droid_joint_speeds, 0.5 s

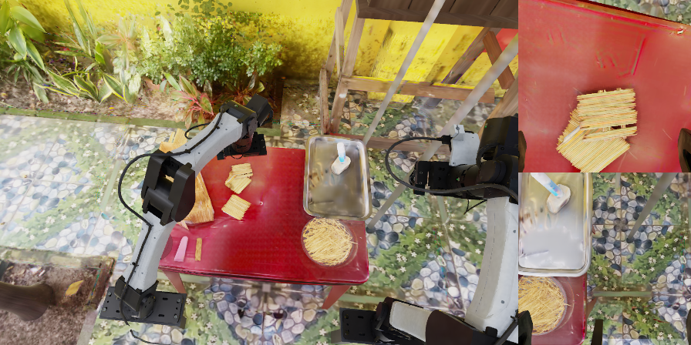R joints -12 76 98 -84 -6 -11, 271 -350 324, 49 0 -87, 1 -100 0, 98. L joints -28 133 121 -68 -11 -41, 450 105 95, 24 9 -97, 24 -97 -3, 98. Camera -94 17 919, 50 2 -86, 8 -100 2

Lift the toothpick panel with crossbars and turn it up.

[0.00, 0.00, 0.00, 0.00, 0.00, 0.00, 0.00, 0.00, 0.12, 0.13, -0.09, 0.01, 0.00, 0.00]
